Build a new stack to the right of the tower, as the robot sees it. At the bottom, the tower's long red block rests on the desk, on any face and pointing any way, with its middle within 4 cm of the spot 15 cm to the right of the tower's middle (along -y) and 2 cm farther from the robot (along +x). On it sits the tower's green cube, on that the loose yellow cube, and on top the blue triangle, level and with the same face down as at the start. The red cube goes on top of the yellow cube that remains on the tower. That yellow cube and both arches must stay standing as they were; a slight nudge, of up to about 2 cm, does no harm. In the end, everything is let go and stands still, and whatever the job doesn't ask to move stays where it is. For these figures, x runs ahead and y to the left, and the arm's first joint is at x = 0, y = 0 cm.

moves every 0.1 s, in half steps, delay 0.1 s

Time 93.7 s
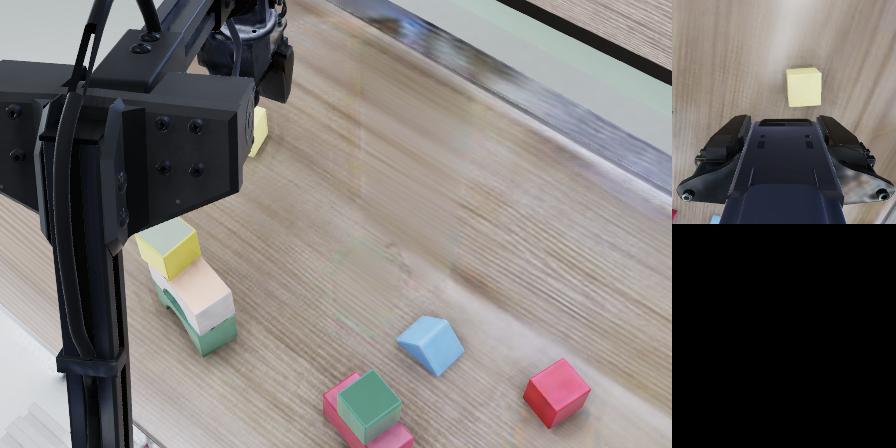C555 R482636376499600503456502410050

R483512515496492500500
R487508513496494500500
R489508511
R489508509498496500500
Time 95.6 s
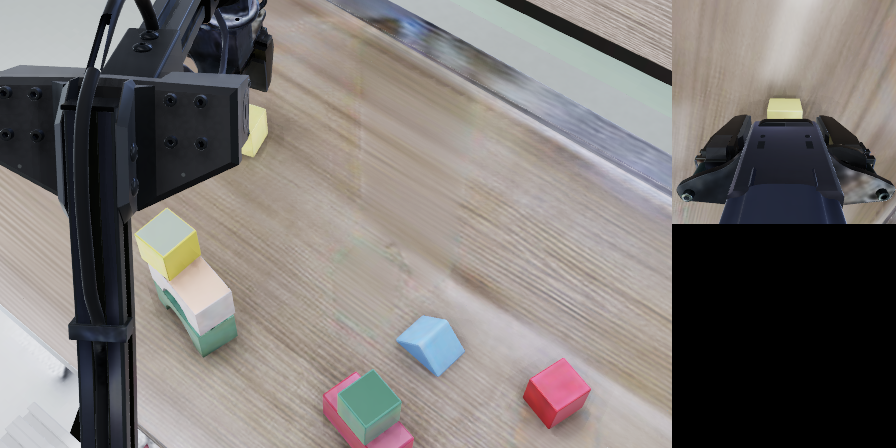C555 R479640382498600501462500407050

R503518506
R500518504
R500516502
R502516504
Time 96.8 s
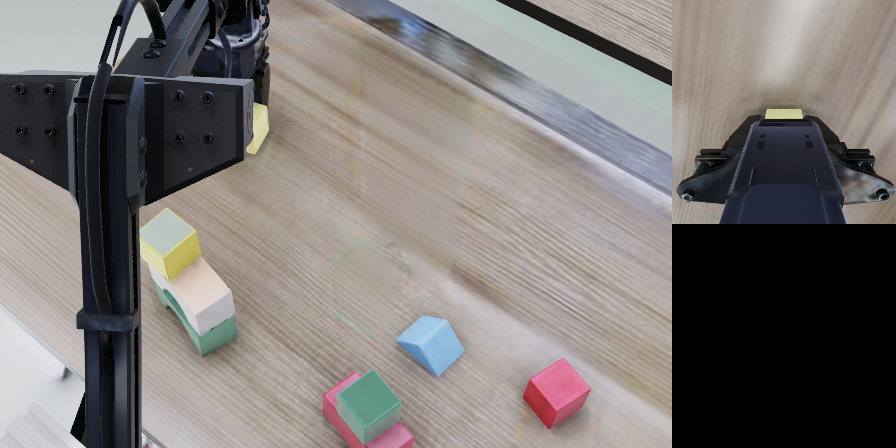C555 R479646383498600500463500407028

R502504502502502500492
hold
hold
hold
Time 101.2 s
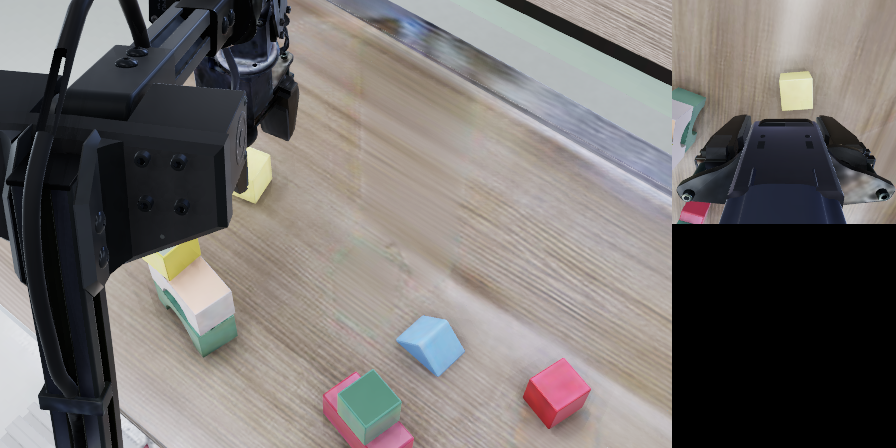C555 R483635366499600500450499413050

R488528519500492500500
R491530511500494500500
R494528504
R496526502
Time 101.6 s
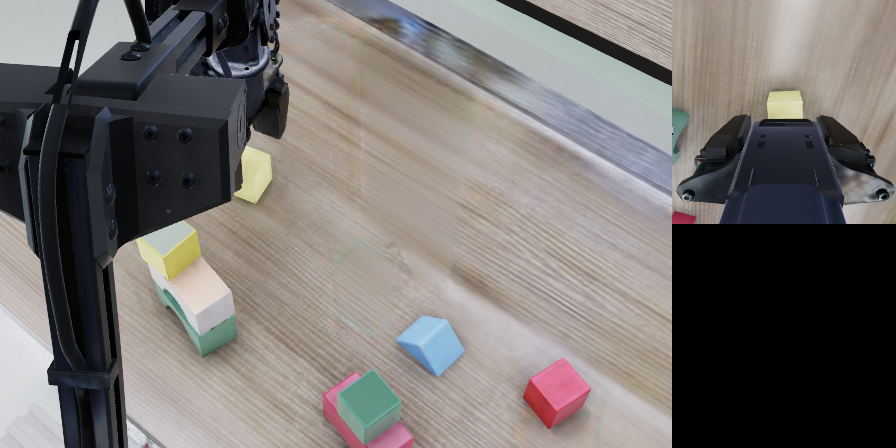C555 R481640369499600501452500412050

R496524502
R496520502
R496518500
R496520500
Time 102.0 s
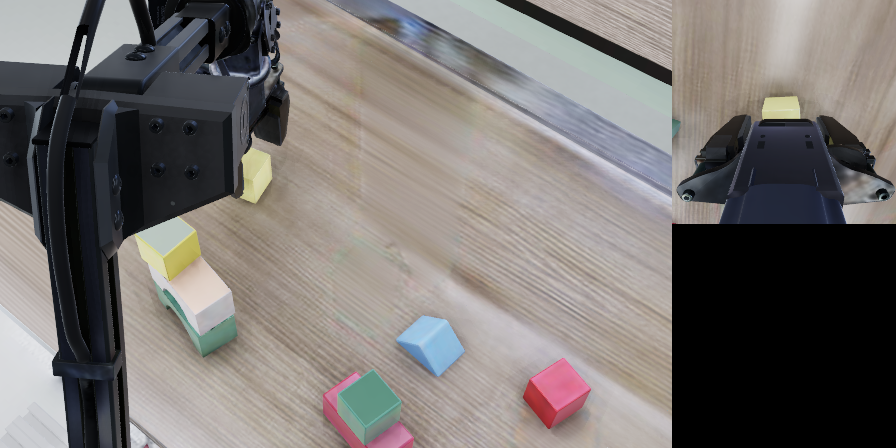C555 R481643370499600501452501412050

R496520500
R496514500
R496510500
R496506500
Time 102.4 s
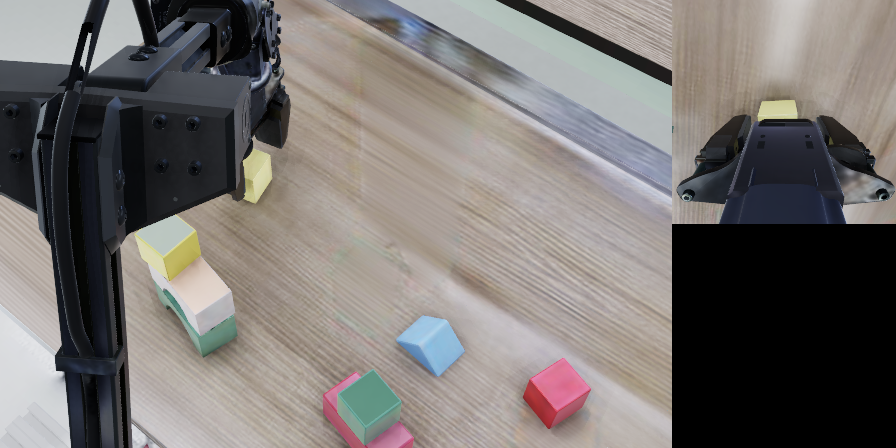C555 R482644371499600502452501412050

R496506500
R496506500
R496506500
R496506500
hold
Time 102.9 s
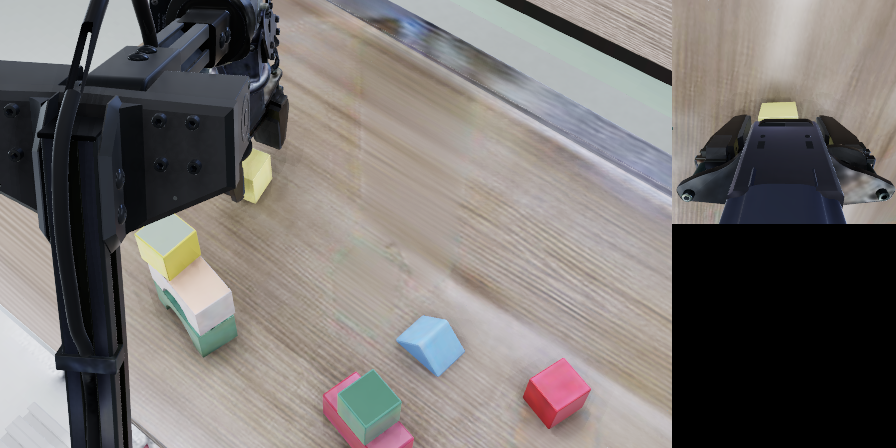C555 R481645371499600502453501412050

hold
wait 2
R500506498
R500512496
R499514494
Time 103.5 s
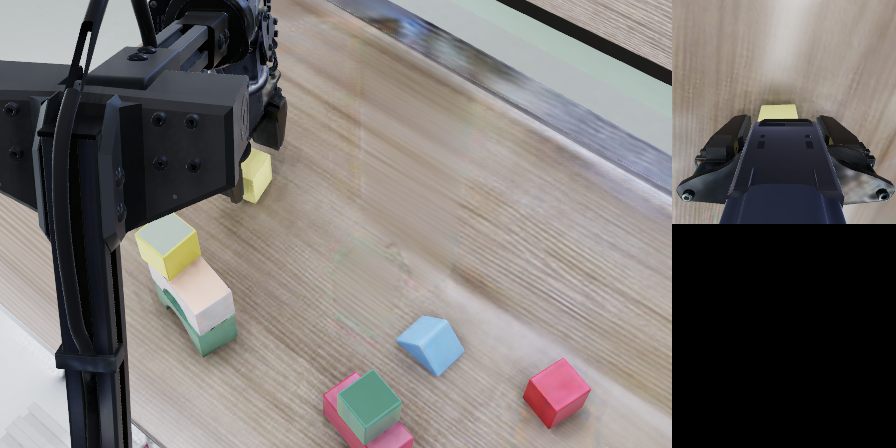C555 R481646371499600502454502411050

R500508496500500500469
R500502498500500500469
R500500500500500500482
R500500500500500500492
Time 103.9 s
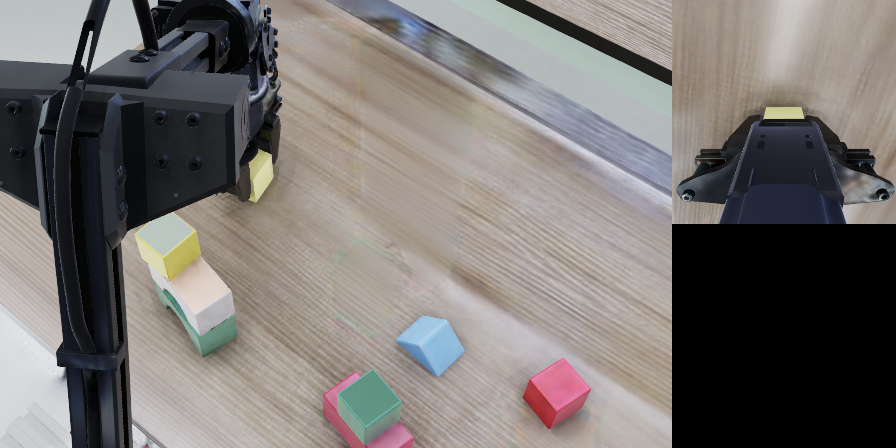C555 R481647370499600502454502411029

R500500500500500500492
R500500500500500500492
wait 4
R500480502
R501460506
R511438485500508500490
R519420462500518500490
R526424450504520500490
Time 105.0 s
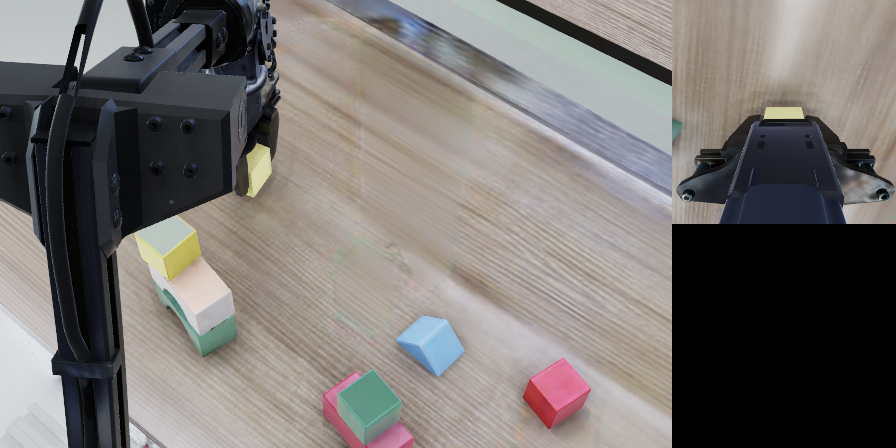C555 R481641368499600501453500412028

R529446441502520500490
R535458437500520500490
R535464437500520500490
R535468435500520500490
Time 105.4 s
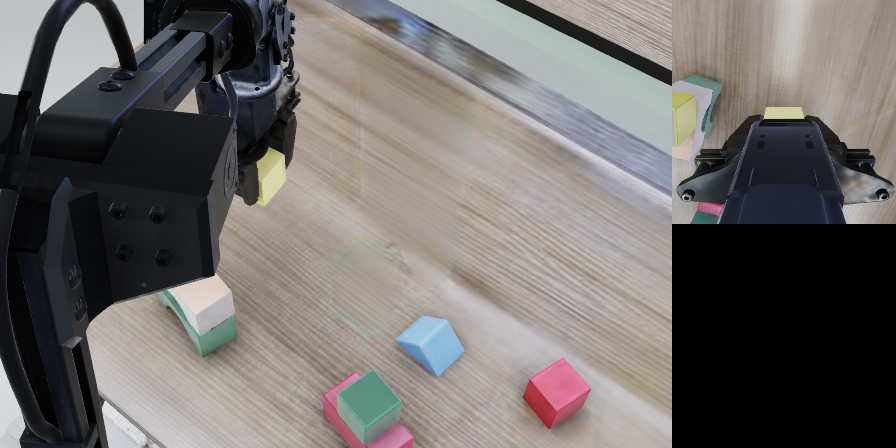C555 R485632357499600502445501416028

R535474435500520500490
R536478433502522500490
R536482431502522500490
R536482431502520498490
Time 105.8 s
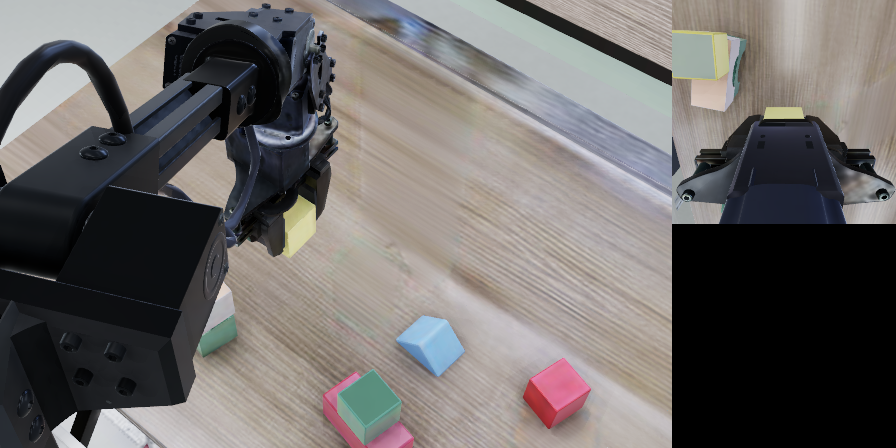C555 R490629344499600500436499423028

R536486433502520498490
R536490433502520500490
R536492433502520500490
R535496439504520498490
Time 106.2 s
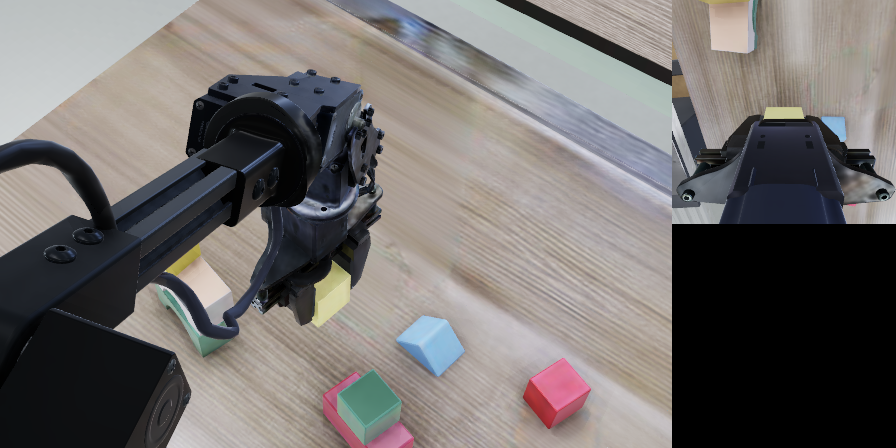C555 R496628330498600499428498431028

R532500447504516498490
R526502456502514500490
R521502464502512498490
R514498479502510498490
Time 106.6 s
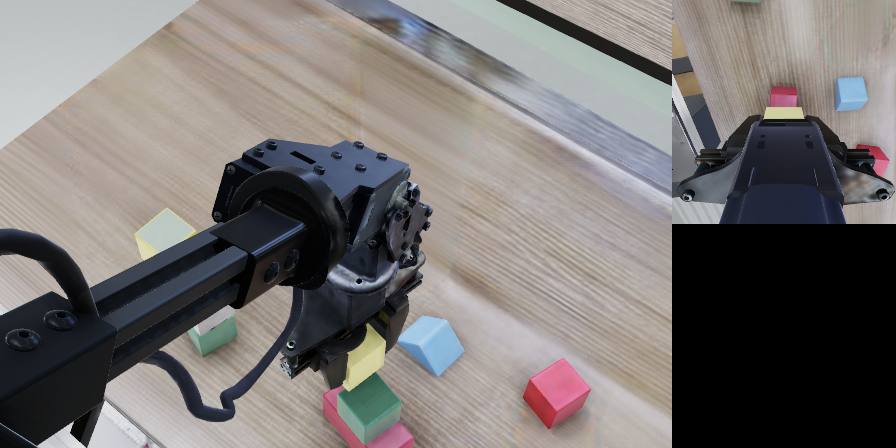C555 R501629320498600500422499437028

R511500485502506500490
R511504485
R509502487
R505504494
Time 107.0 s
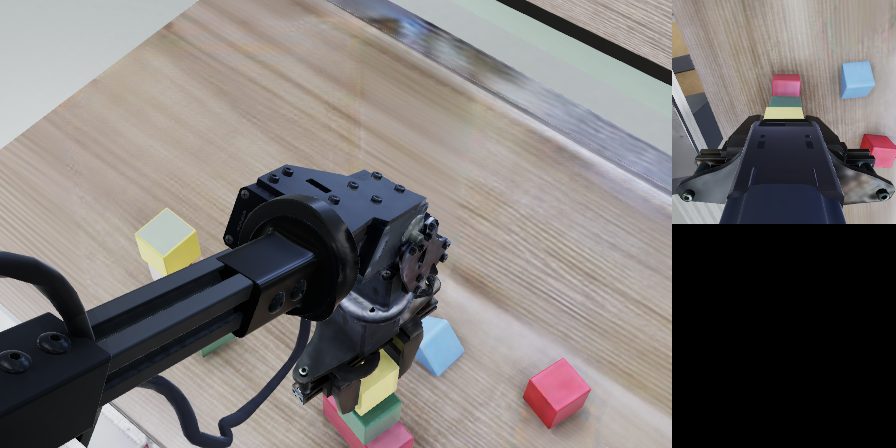C555 R502630317499600500421499438028

R504510498
R504512498
R504514496
R504508496
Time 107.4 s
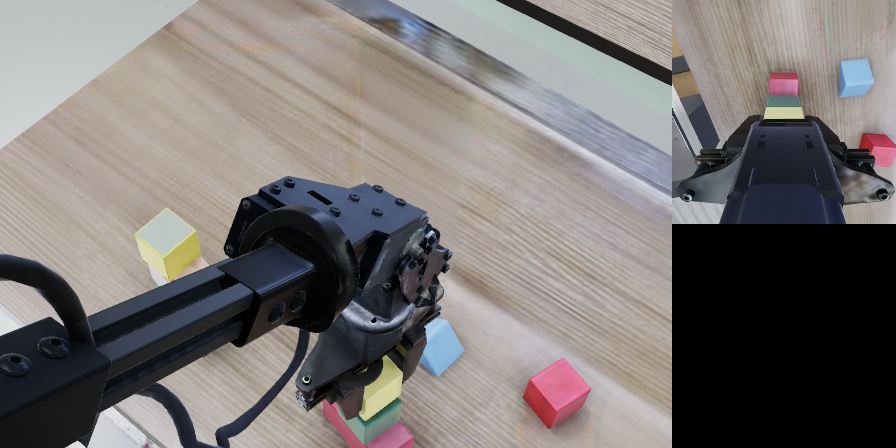C555 R503631317500600502421501439028

R502508496
R502508498
R502504498
hold
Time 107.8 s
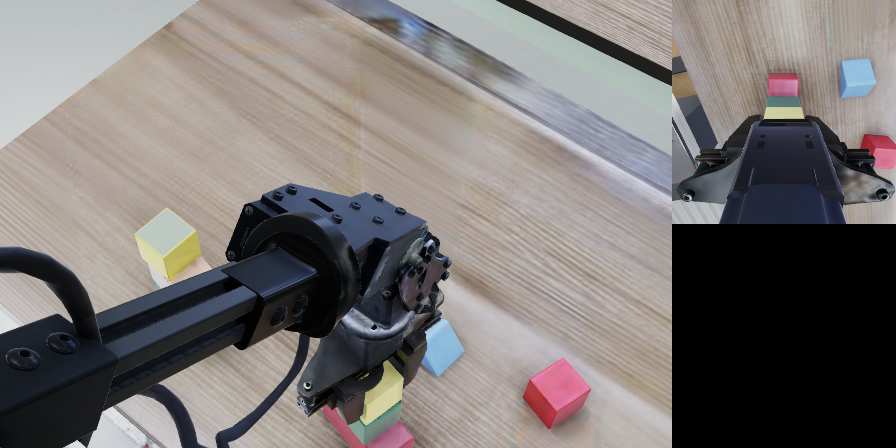C555 R503632317500600502421501439028

R502502498
R502502498
R502502498
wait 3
R502502498500502500514
R502502498500502500512
R500502498500502500508
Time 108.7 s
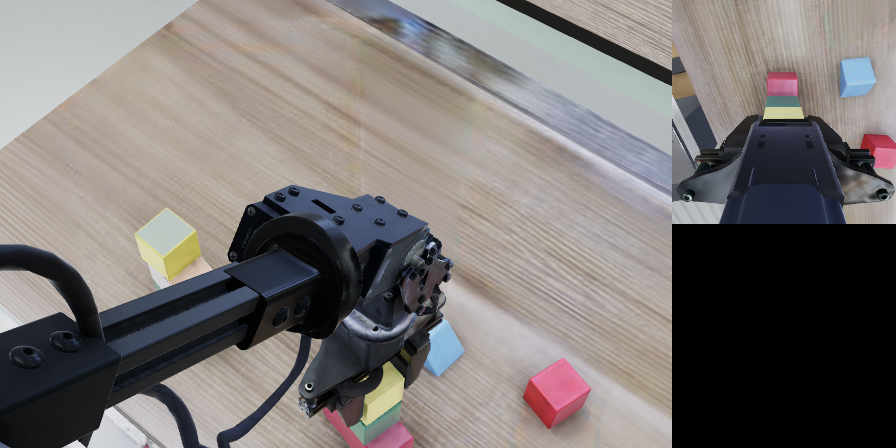C555 R503633317500600502421501439035

hold
hold
hold
R503478506500500500511
R507458509500500500511
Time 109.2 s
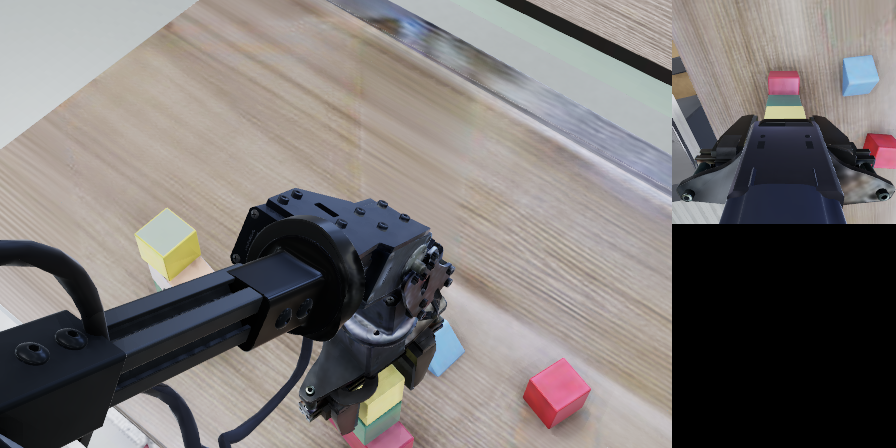C555 R503633316500600501420500439042

R507438511500498500506
R512420519502494498500
R516434525502494498500
R517456529502494498500
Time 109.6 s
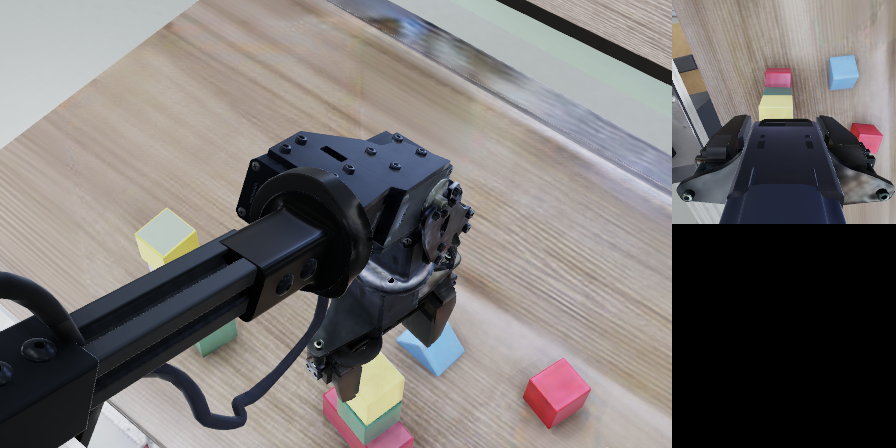C555 R505622319499600501421499439050

R519478529
R519492531498494500500
R523516534496492502500
R523534538496492502500
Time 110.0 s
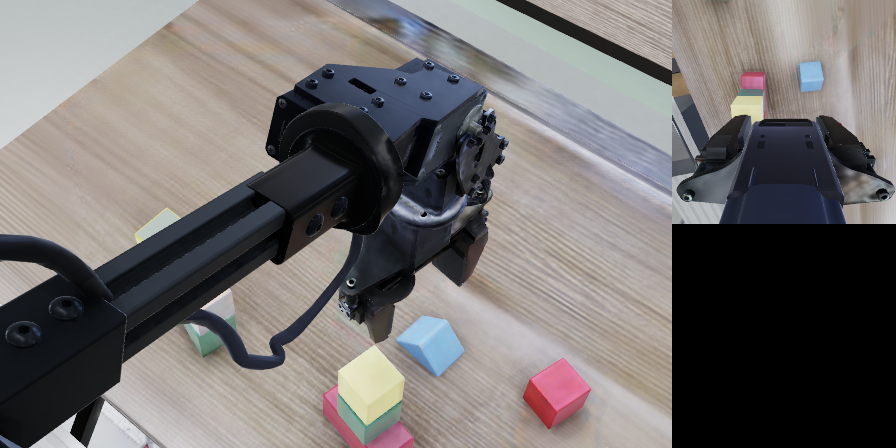C555 R509618325501600503422502437050

R521554532496492502500
R516564527498492502500
R510558521498492502500
R505550512498494500500
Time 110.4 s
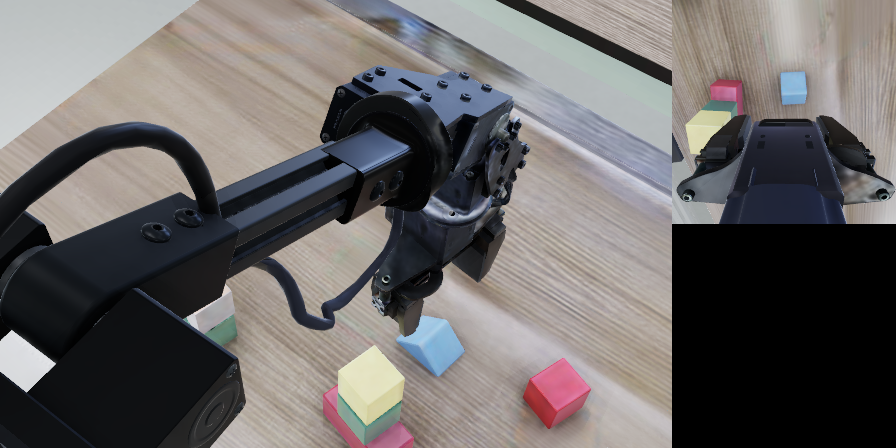C555 R514627331500600502425501434050

R501544506498494500500
R498536504498494502500
R496532502498494502500
R498526502
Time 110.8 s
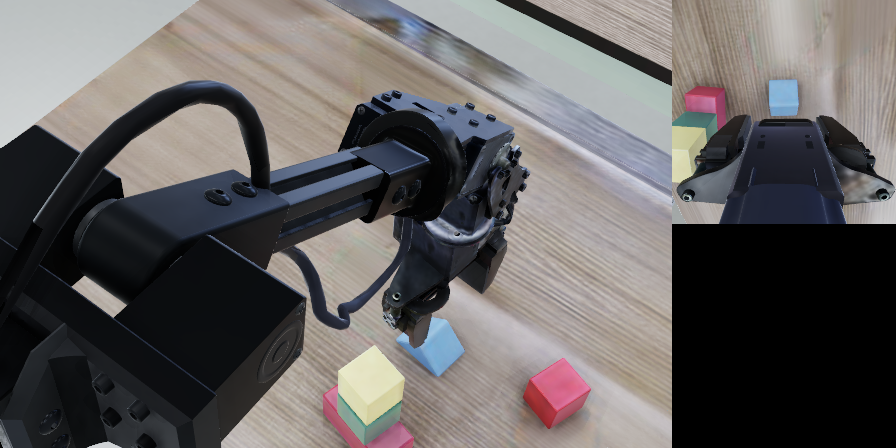C555 R515635333501600502427502432050

R496522502
R496520502
R498518502
R496516502498496500500
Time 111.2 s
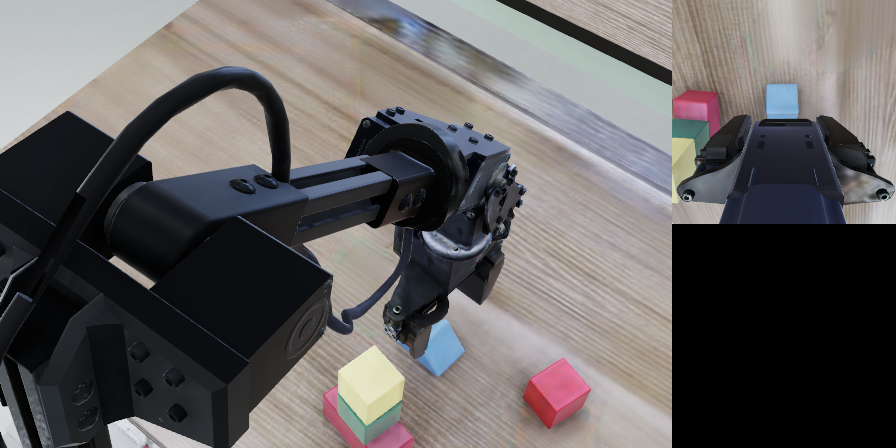C555 R516639333501600502427502432050

R496516500
R496512502
R496506502
R496504502
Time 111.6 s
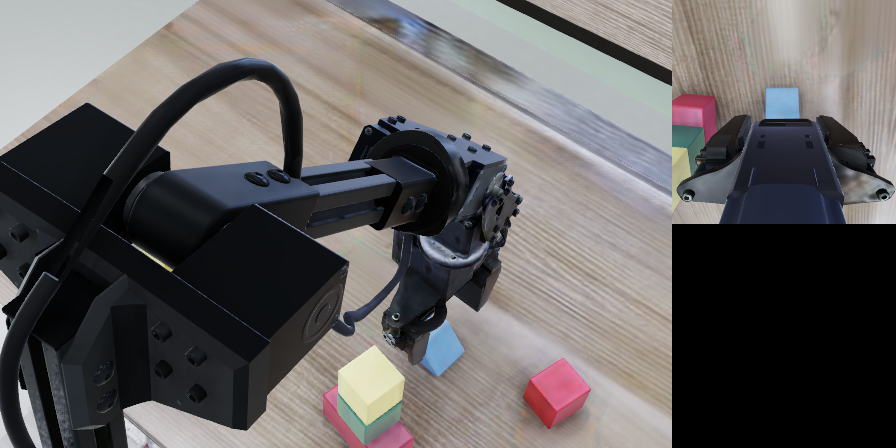C555 R516641333501600502427502431050

R496502502
hold
hold
hold
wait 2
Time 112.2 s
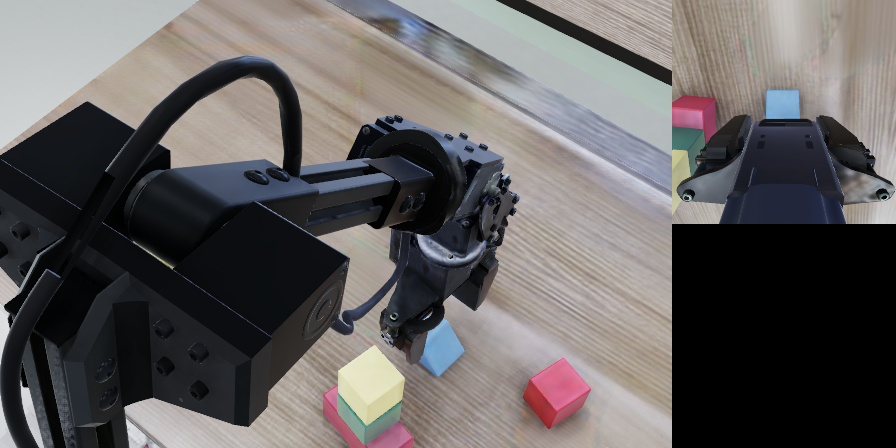C555 R515641333501600501428501431050

hold
R500510500
R500520500500498500500
R500522498
R500518498
R500516500
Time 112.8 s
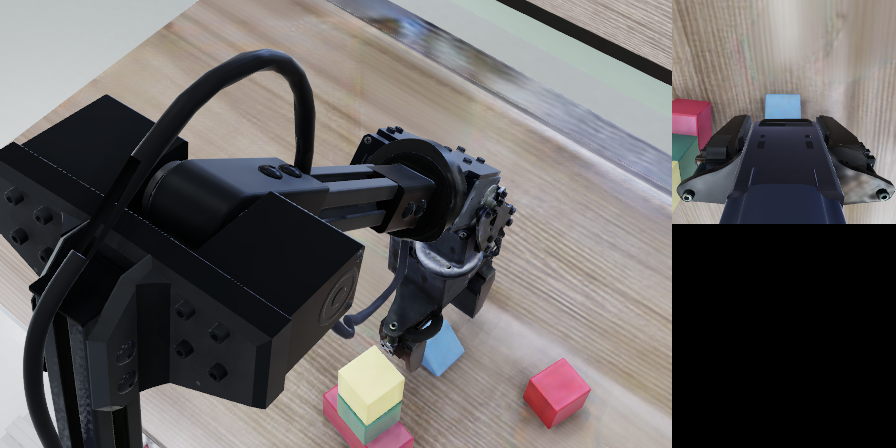C555 R515644333501600501429502430050

R500516498
R500516498500498502500
R500512500
R502506500500500500470
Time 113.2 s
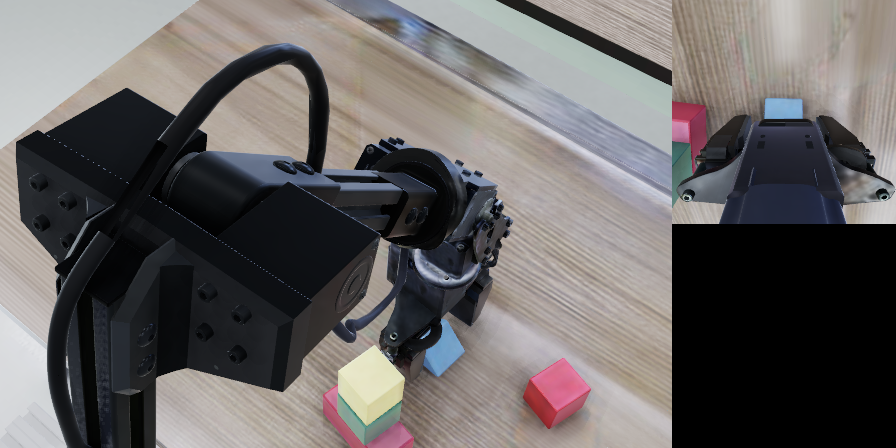C555 R515647333501600501430501428050

R502502500500502500470
R502500500500502500482
R502502500500502500491
R502502500500502500492
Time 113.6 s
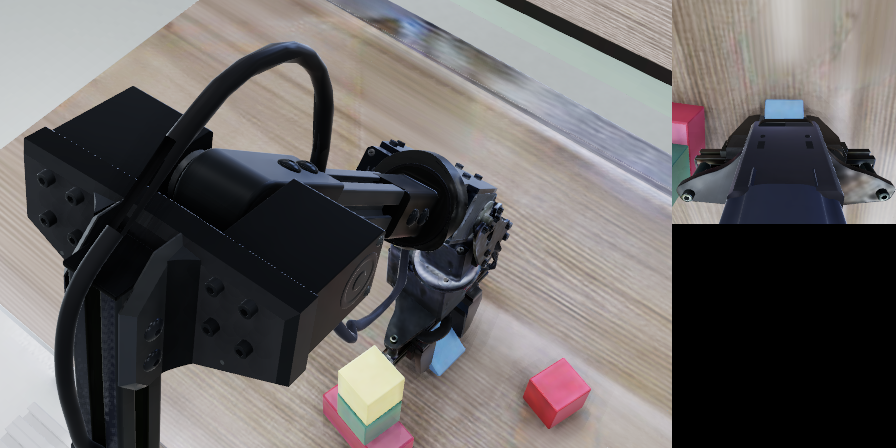C555 R515648333501600501430501428029

R502500500500502500492
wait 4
R504480506
R507460511
R504426506500502500490
R504396504502506498490
R493384485504510498490
R479388466504512498490
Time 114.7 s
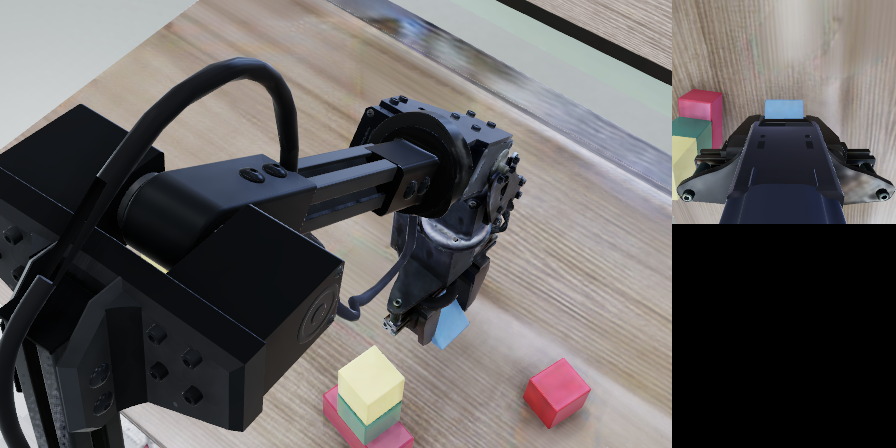C555 R515636333498600499429498430029

R472418454504512496490
R468446453504510496490
R465476447502508500490
R470490452502506500490
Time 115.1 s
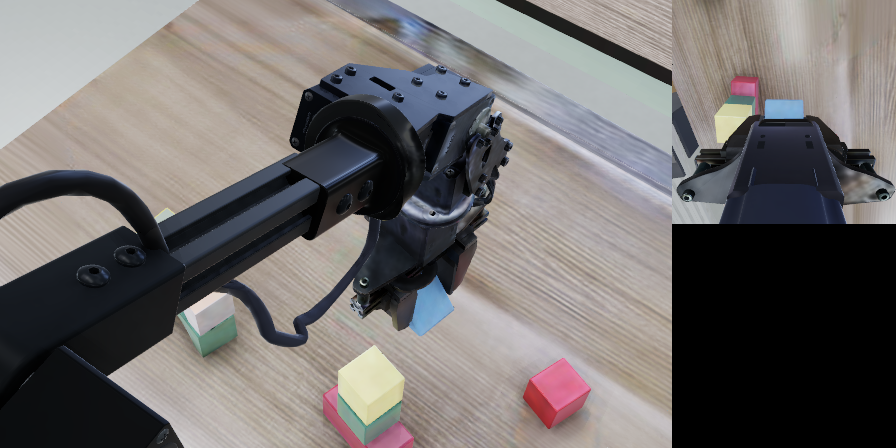C555 R509622326499600501425501434029

R474496458500506498490
R486496473500506498490
R488500481
R490506481
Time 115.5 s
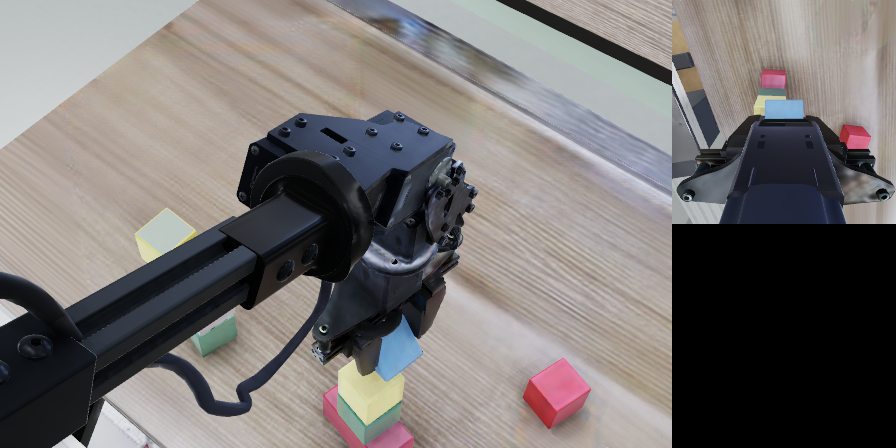C555 R505622319499600501423500436029

R490506483
R497506492
R500510496
R500512496
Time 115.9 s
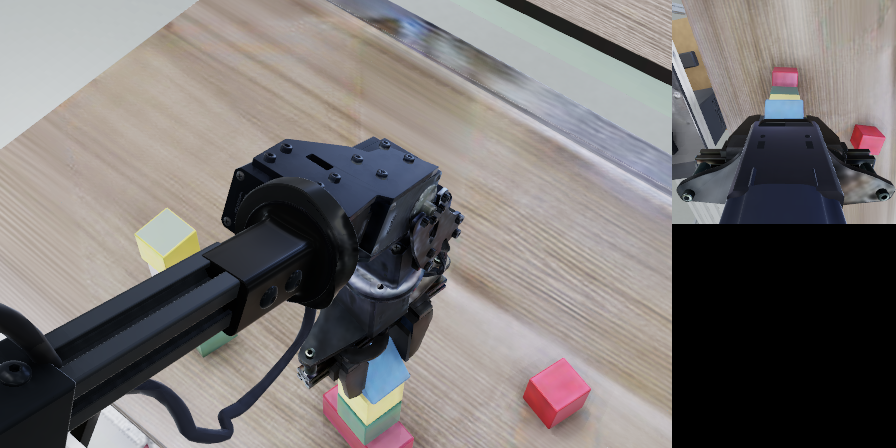C555 R503623317498600500423499436029

R500512496
R500508498
R500506498
R502506498
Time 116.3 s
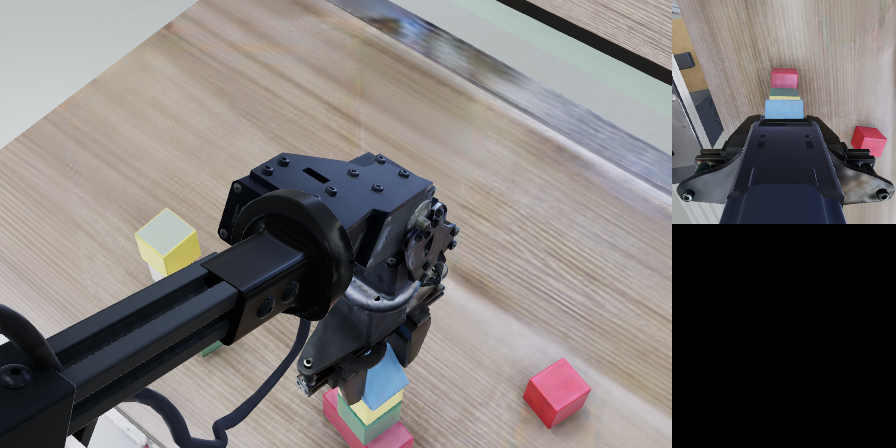C555 R503625317500600502423501437029

R500504496
R500502498
R500504496
R500502496
R500504496
hold
R500502498500502500514
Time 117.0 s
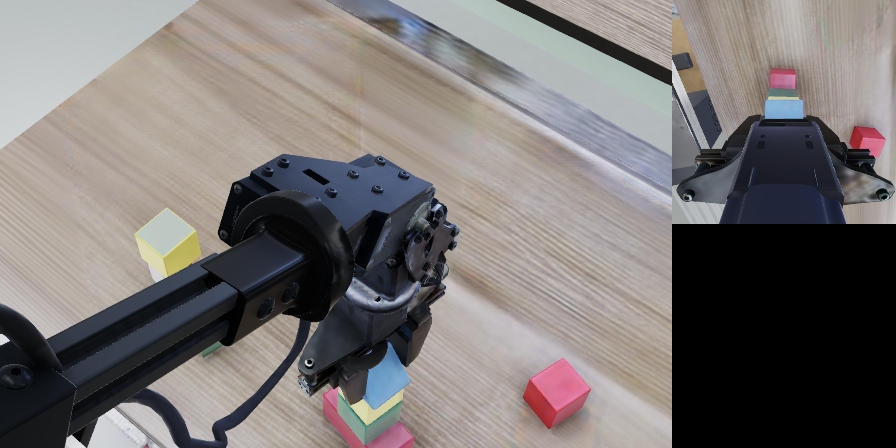C555 R503625317500600502423501437029

R500502498500502500512
R500500498500502500507
R502496504
R502496504
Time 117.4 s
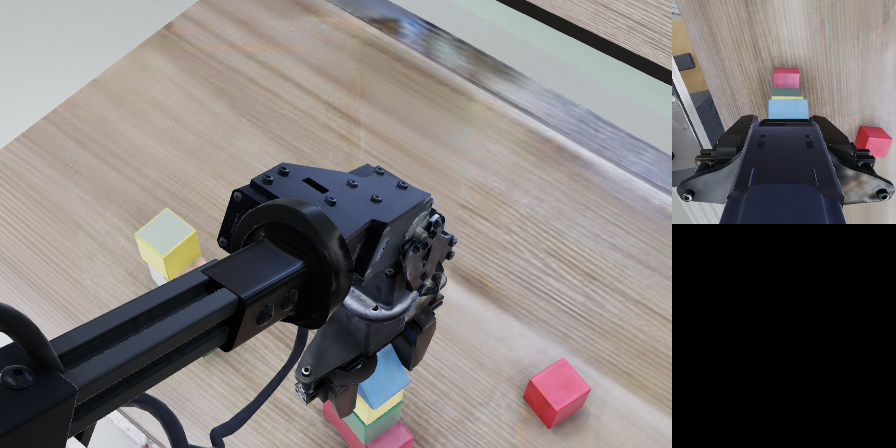C555 R503626316500600501422500438039

R502496502
R504478506500500500511
R507458509500500500511
R513448507500500500507
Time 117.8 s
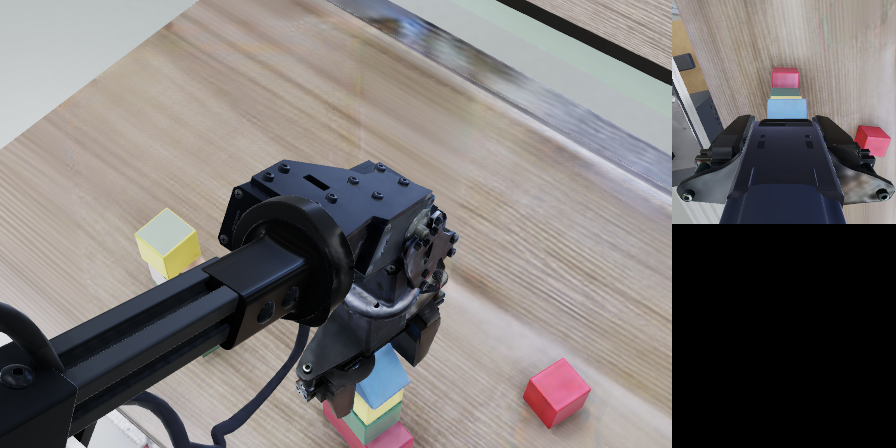C555 R503625317499600501422500438046

R518446504
R526458504500502500500
R532474503
R549496504
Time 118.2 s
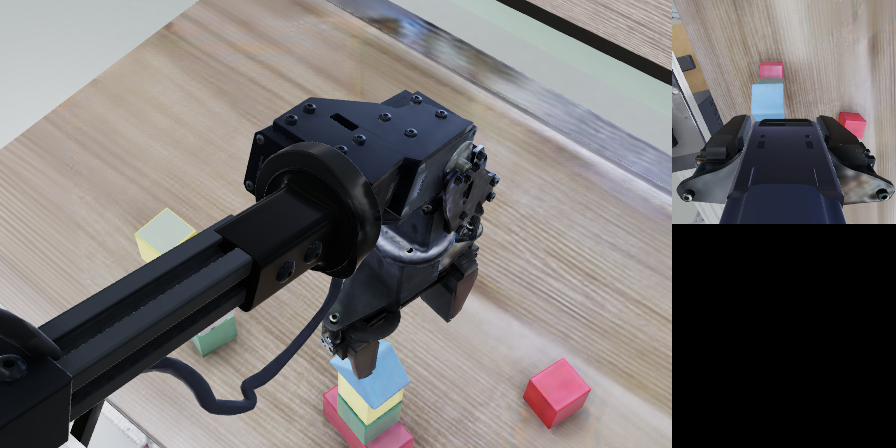C555 R507616319500600502420501440050

R563510505498502502500
R565530504496506502500
R562540503496506502500
R559546505
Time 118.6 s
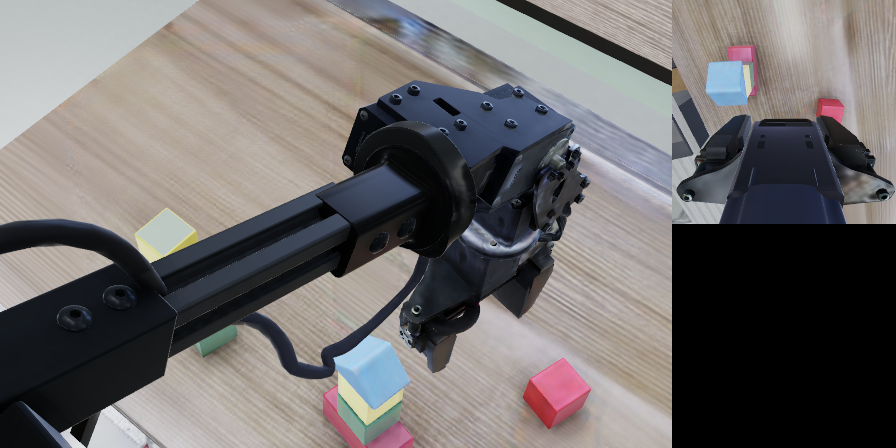C555 R518618320499600501419500441050

R555550505
R547554504500502500500
R536550503
R528542502
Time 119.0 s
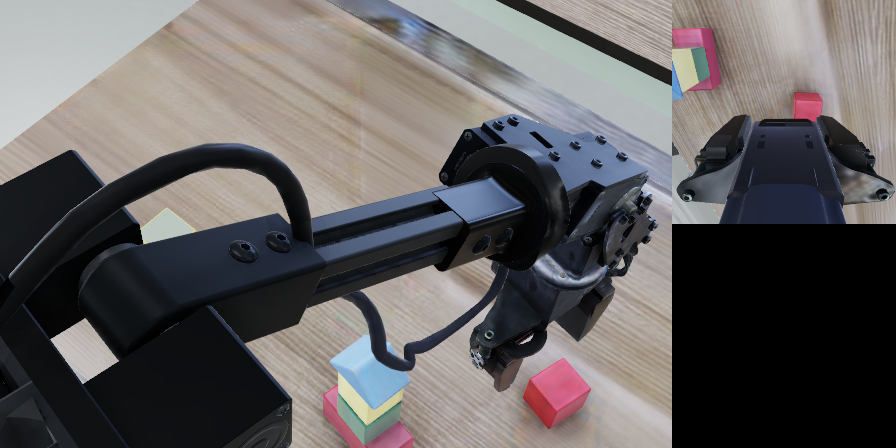C555 R528628321500600501418500443050

R522534502498500502500
R518526500
R516522503
R510518501
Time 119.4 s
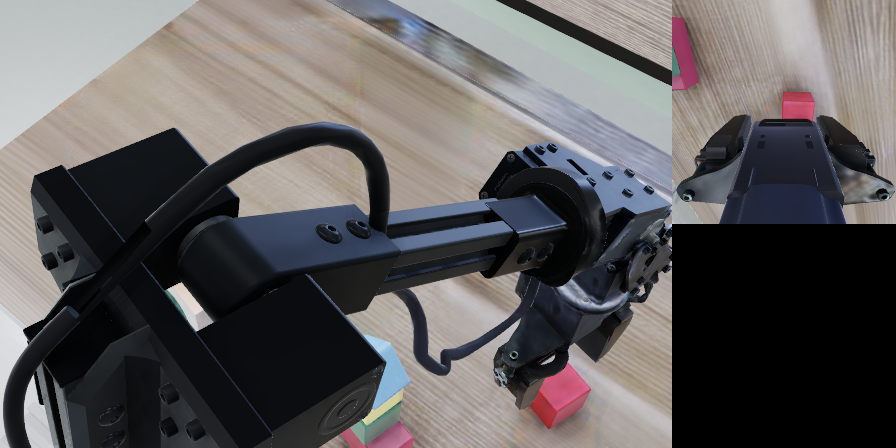C555 R532635321499600500417499444050

R506516501
R504514502
R504514502500500500500
R504516500
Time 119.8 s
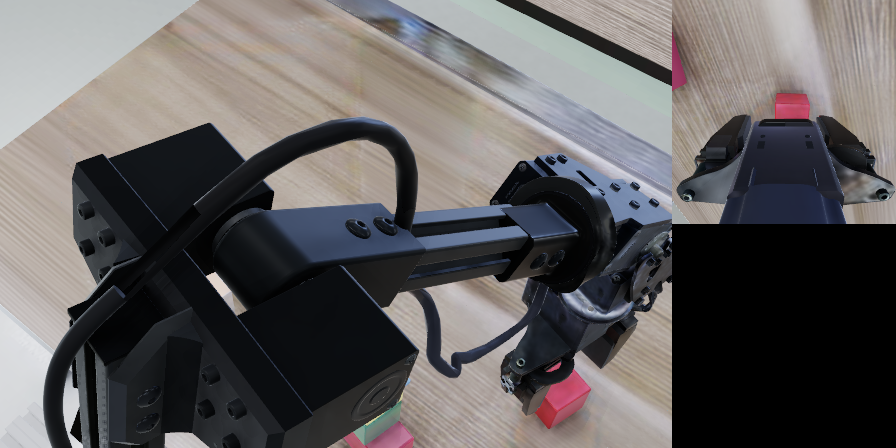C555 R534637322499600500417499444050

R504512498
R502506498
hold
hold
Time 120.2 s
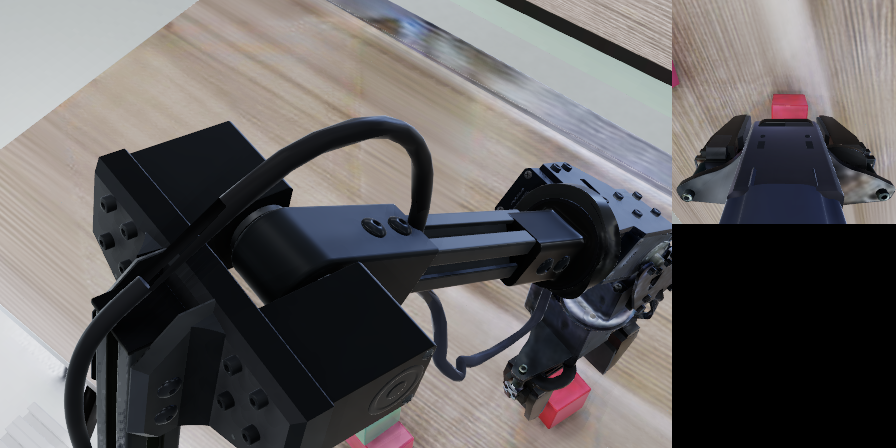C555 R534639322499600500417500445050

hold
R504512502
R504522506
R502520502
R500518500
R498516500
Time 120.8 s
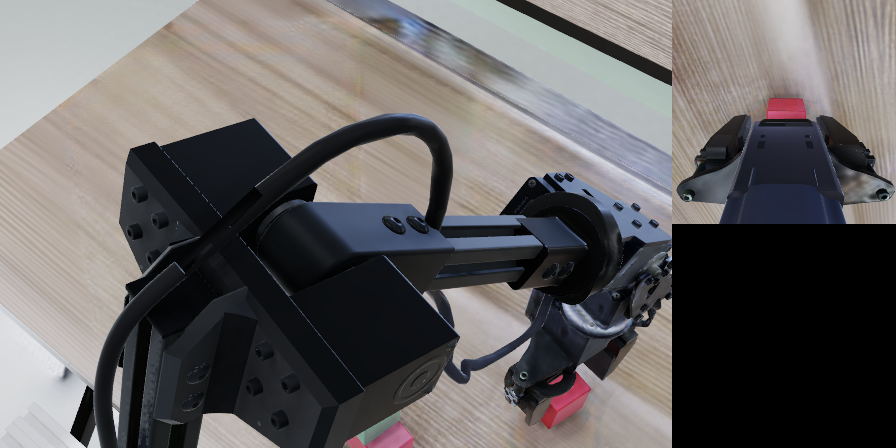C555 R535642322500600500417500445050

R500516500
R500516500
R500516500
R498516500
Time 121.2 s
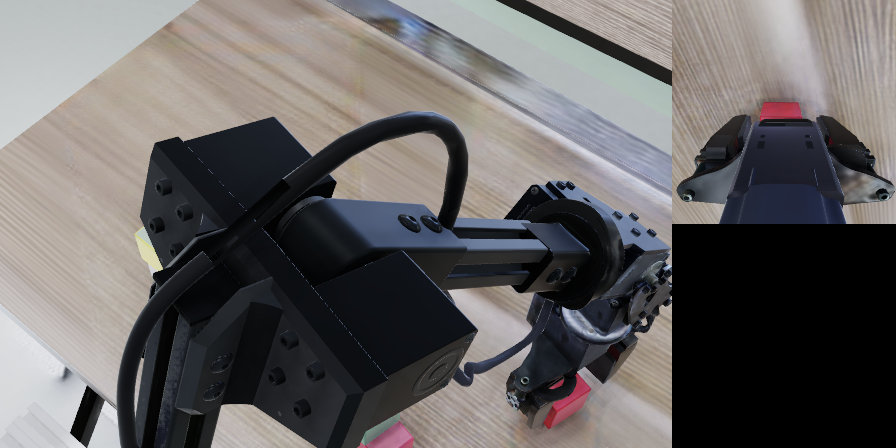C555 R536645322501600501417501445050

R498510500500498500469
R498506498500498500469
R498502498500498502482
R498502498500498502490
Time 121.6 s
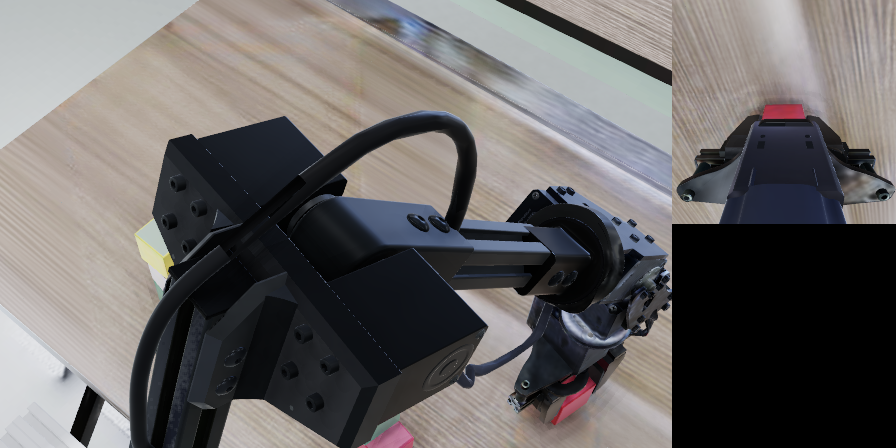C555 R536646323501600501417502444030

R498502498500498500490
R498502498500500500490
R498502498
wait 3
R502482502
R504460506
R489428511500496500490
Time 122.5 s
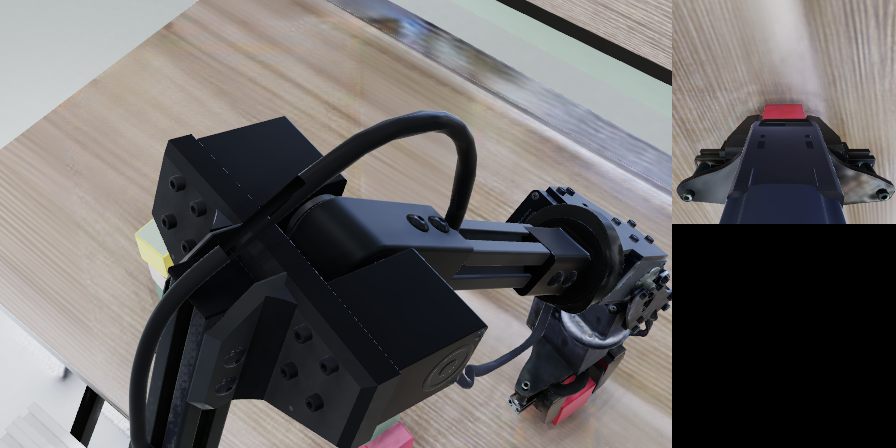C555 R536646322501600501417501444030

R471404517500492500490
R448396527504490496490
R427400534503488494490
R423424535502490496490
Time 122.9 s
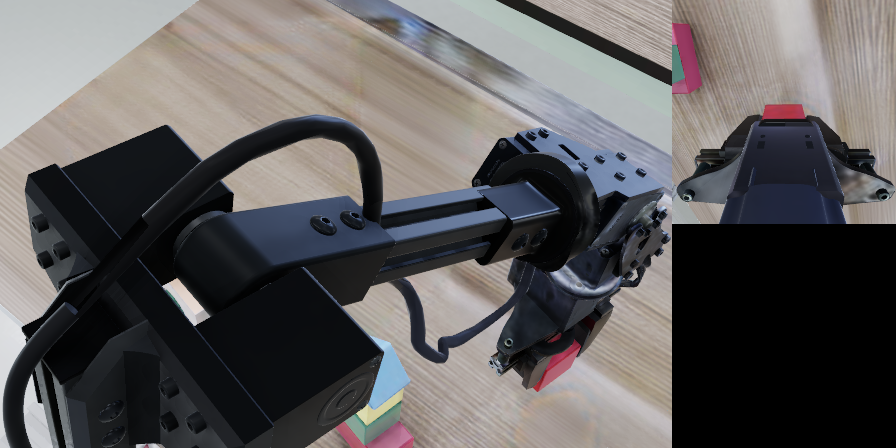C555 R529631324499600500419499441030

R428444530504490498490
R428458524502490500490
R428462522500490500490
R426464522500490498490
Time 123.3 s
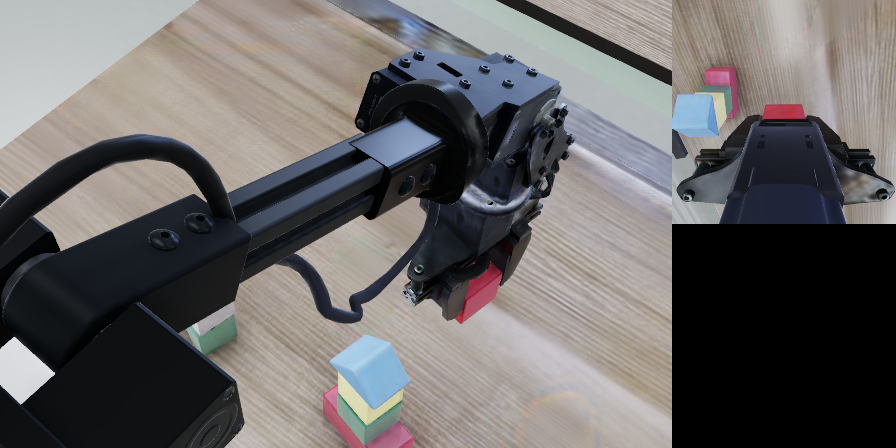C555 R516621329500600502422501437030

R424468523500490500490
R422472523500490500490
R424474523500490500490
R420480521500490500490
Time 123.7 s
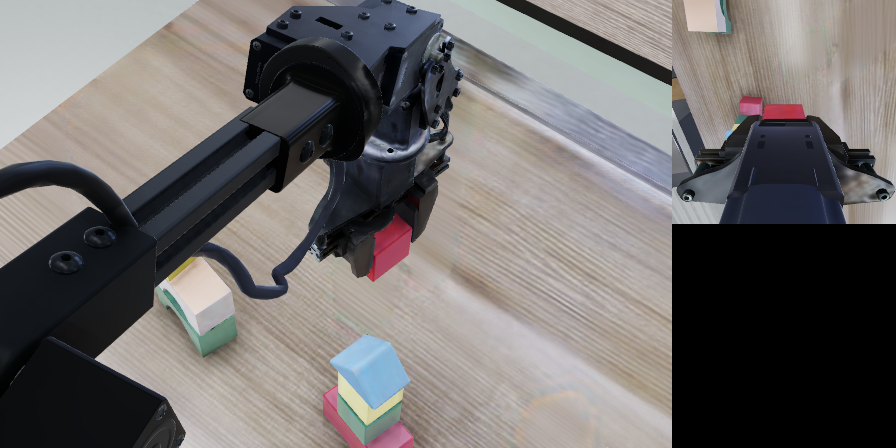C555 R503616334499600502425501434030

R420484521500490500490
R420484521500488500490
R419490519498490500490
R420494521500490500490
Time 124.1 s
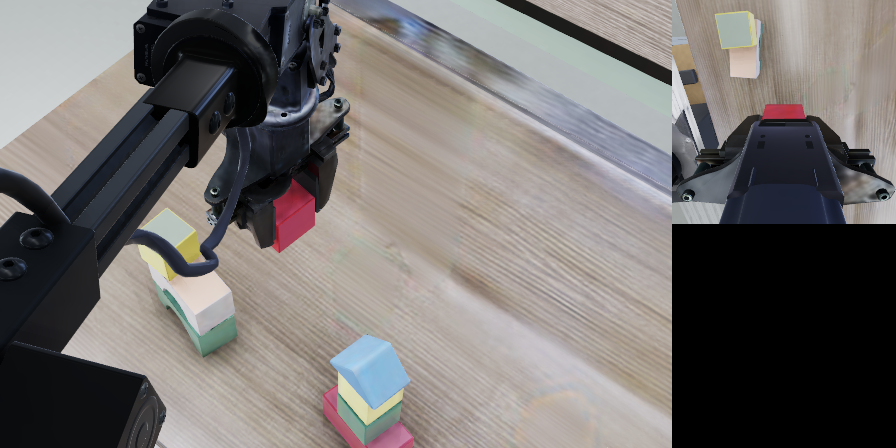C555 R488615338499600501427500431030

R429502516500490498490
R437506513498490498490
R447512515500492500490
R457518514500494500490
